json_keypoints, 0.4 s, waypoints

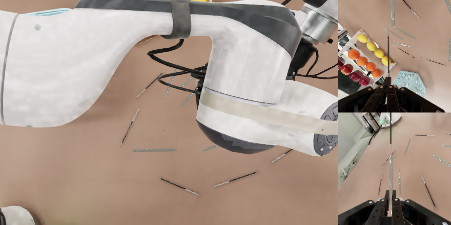R 361 -116 131, -59 49 -64, 81 38 -45, 8. L 350 36 259, 58 50 -64, -82 35 -46, 2. Camera 7 -2 851, 39 14 -91, 8 -99 -12
{"right": {"points": [431.2, -175.1, 208.6, 349.3, -121.7, 137.7, 371.8, -111.1, 125.1]}, "left": {"points": [280.9, -24.2, 336.2, 341.3, 40.3, 254.2, 359.4, 32.6, 264.4]}}

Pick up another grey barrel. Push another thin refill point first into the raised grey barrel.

{"right": {"points": [437.4, -175.1, 215.5, 358.1, -120.6, 143.1, 374.4, -112.9, 133.9]}, "left": {"points": [281.4, -23.3, 335.9, 340.8, 41.1, 253.3, 358.6, 33.6, 263.1]}}
